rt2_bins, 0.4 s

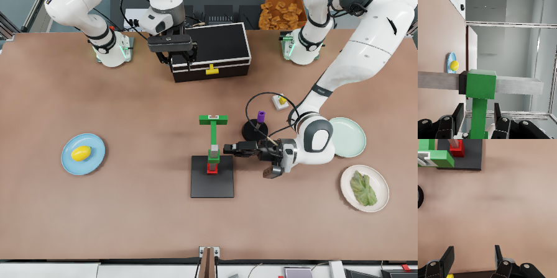R 337 -91 331, 21 2 -98, 4 -100 -1, 58. L 619 72 254, -4 -100 1, 2 1 100, 45. Camera 820 19 943, -33 -1 -94, 0 100 -1

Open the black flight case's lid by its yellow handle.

0 107 146 101 127 150 131 53 128 128 128 129 128 127 126
